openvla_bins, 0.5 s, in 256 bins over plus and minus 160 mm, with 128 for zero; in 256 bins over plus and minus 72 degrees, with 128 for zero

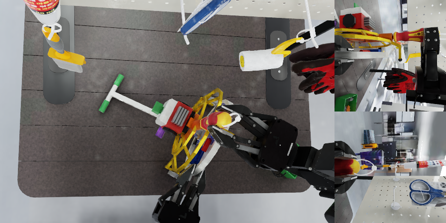R 90 15 571, -89 -43 -15, 41 -90 18, 30. L 58 127 712, 43 -85 31, 87 48 12, 13. Camera 856, 19 -11 -98

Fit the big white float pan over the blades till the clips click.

128 128 128 128 128 128 23 124 136 123 126 127 128 67
